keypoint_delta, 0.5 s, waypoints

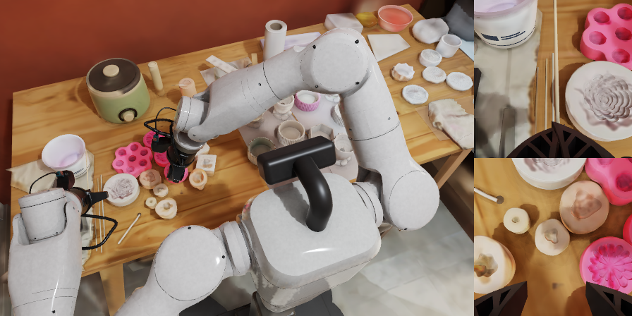R -173 800 486, -38 92 1, 3 0 100, 40. L -398 798 409, -15 80 58, 96 -1 27, 1. Camera 931, 0 83 55, 100 0 0

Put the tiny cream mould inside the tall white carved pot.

R441540459501501495500500504 L460471472491484519500483522
